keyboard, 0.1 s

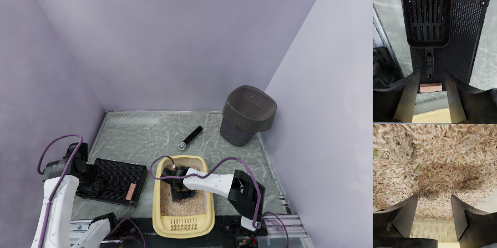R 8 828 177, 1 100 7, 98 -2 21, 61. L -387 672 213, -39 91 15, 15 -10 98, 45. Camera 858, 2 78 63, 100 -3 0

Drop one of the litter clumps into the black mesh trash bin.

R> d1 f2 x5
